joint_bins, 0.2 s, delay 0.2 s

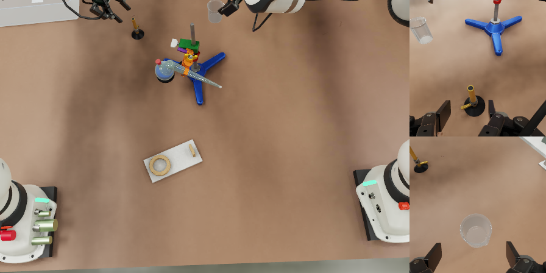R joints 7 45 28 -100 12 171 -50, 651 -104 102, 29 51 -81, 88 -48 0, 88. L joints 4 55 -22 -75 -28 112 123, 634 246 93, -32 -61 -72, -88 47 0, 56. Camera -185 -6 1067, 34 0 -94, -5 -100 -2

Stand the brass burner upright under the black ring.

134 135 124 138 126 126 130 254 126 129 128 125 127 132 128 116
